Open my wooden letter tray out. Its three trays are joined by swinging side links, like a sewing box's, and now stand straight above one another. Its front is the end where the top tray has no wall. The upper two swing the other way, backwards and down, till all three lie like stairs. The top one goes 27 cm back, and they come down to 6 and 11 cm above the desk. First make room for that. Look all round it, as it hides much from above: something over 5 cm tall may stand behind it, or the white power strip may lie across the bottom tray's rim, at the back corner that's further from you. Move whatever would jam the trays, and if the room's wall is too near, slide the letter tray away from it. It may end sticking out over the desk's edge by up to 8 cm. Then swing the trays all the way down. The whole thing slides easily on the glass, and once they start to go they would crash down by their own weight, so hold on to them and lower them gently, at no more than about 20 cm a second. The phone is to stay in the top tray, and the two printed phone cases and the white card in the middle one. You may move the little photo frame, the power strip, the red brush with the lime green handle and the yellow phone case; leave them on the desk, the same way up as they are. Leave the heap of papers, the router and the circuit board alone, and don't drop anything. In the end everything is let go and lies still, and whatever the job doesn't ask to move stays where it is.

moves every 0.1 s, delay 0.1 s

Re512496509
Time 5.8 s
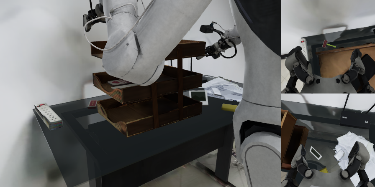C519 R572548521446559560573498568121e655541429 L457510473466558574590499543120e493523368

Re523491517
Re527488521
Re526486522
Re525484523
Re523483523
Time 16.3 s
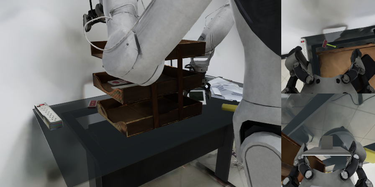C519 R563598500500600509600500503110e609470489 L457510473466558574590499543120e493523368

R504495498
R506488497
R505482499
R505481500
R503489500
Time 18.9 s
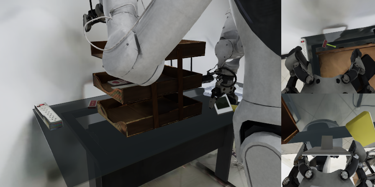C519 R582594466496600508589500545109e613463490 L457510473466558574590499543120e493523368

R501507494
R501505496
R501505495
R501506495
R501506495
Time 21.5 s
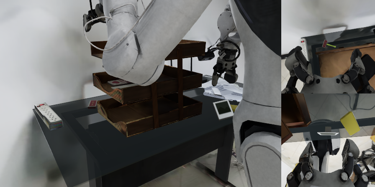C519 R579566468495599511588499548078e623440485 L457510473466558574590499543120e493523368

R479447525504498503476
R478448525504498503489
R475448527504498503493e510466474
R476448526504499503500e505468472
R474449526505499502500
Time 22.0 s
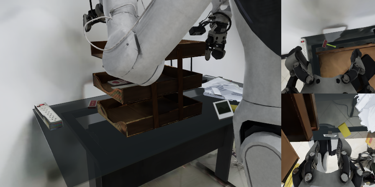C519 R569541480491598516586500551048e630423475 L457510473466558574590499543120e493523368

R473451522504498502500
R466454516503498502500
R462458511502499502500e481485478
R464472505e476489481
R473485502502499501500
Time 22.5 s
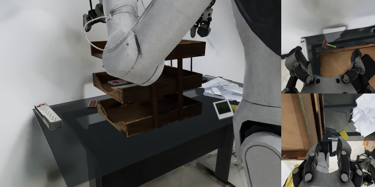C519 R554519487488597519585500553048e627415465 L457510473466558574590499543120e493523368

R480493499
R484496498
R487497498e486498490
R492498498e488496489
R495498501
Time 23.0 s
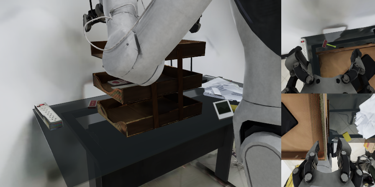C519 R544516487487597519584501554048e619414461 L457510473466558574590499543120e493523368

R494498500
R493499499
R494500498
R494500498
R495501498e492498492
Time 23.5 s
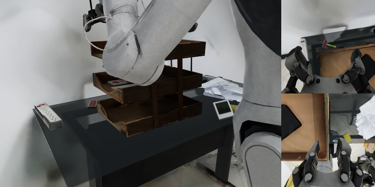C519 R541515487487597520584500554048e616414460 L457510473466558574590499543120e493523368

R497501498e494498493
hold
R501498501
R501498501
R501499501
hold
R501499501
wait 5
R500504501
R500509501
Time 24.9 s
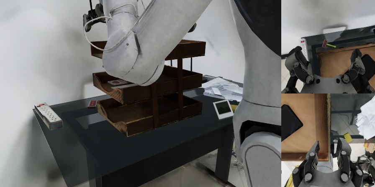C519 R540516487487597520584500554048e613414458 L457510473466558574590499543120e493523368

R500518501
R500524500
R500526500
R500526500
R500521500
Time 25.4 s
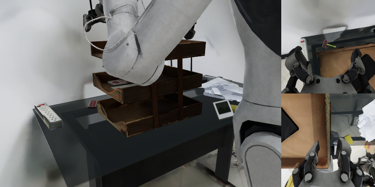C519 R539524488487597521584500554048e611417461 L457510473466558574590499543120e493523368

R500516499
R500509499500499500460
R500504499500499500460
R500502499500499500466
R500502499500500500486
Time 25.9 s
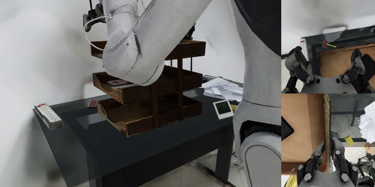C519 R539529488487597521584500555012e609419463 L457510473466558574590499543120e493523368

R500502499500500500492
R500502499500500500492
R500502499500500499492
R504501502
R508501504
R518501511
R526502516
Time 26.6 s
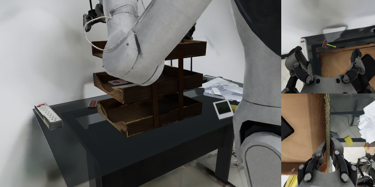C519 R541529489487597521584500555009e610419463 L457510473466558574590499543120e493523368

R531503519
R532505519
R532507519
R531509519
R530511518
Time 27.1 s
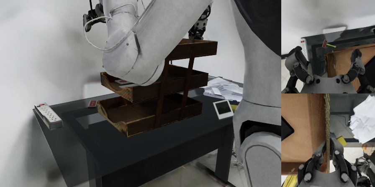C519 R555530499487597521584499555009e620417466 L457510473466558574590499543120e493523368

R530512517
R529514516e519506512
R527516516e519508513
R526517515
R525518514
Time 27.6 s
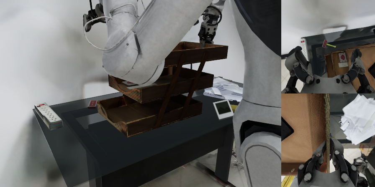C519 R570536508488597521584499555009e629419471 L457510473466558574590499543120e493523368

R524520513
R524521513
R523523512
R521524512
R520526512
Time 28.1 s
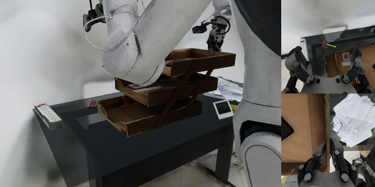C519 R582546516488597521584499555009e633424476 L457510473466558574590499543120e493523368

R519527511
R517527509
R514524507
R509518505
R506515504
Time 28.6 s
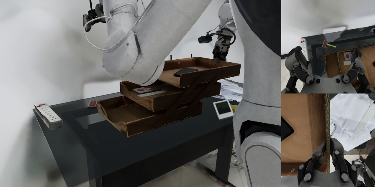C519 R591558522488597521584499554009e635431482 L457510473466558574590499543120e493523368

R505514503
R504512503
R502509502
R501507502e505507504
R501506501e505506504
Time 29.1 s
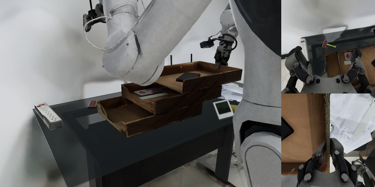C519 R595564524488597521584499554009e635435484 L457510473466558574590499543120e493523368

R500505501
R500505502
R500506502
R499504502
R498502501
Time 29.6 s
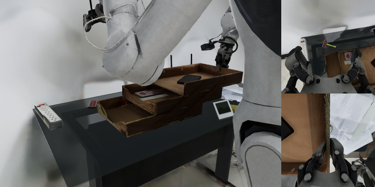C519 R596567524488597520584499554009e636438486 L457510473466558574590499543120e493523368

R498501500
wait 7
R499501500500500501532
R499501500500500501532
R500500499500500500524
R500500499500500500506
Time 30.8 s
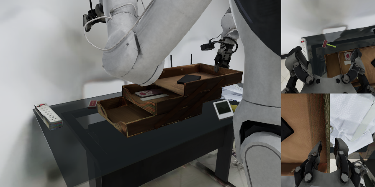C519 R596567525487597521584499554036e636437486 L457510473466558574590499543120e493523368

hold
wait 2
R504479493
R508457487
R510446487
R510445488
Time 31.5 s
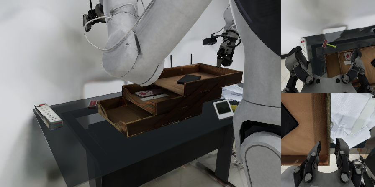C519 R598557521487597520584500555039e640431481 L457510473466558574590499543120e493523368

R506467493
R502488500
R502499500
hold
hold
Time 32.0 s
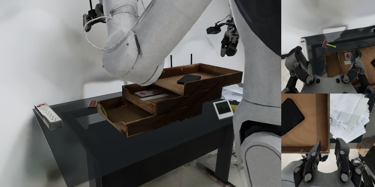C519 R599546518487597521584500555039e646422474 L457510473466558574590499543120e493523368

hold
hold
hold
hold
hold
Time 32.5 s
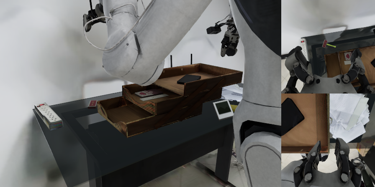C519 R600546518487597521584499554039e646422474 L457510473466558574590499543120e493523368

hold
hold
hold
hold
hold
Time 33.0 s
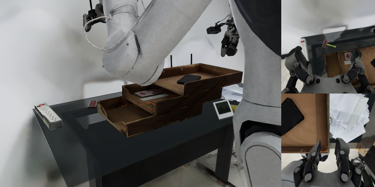C519 R600546518487597521584499554039e646422474 L457510473466558574590499543120e493523368

done
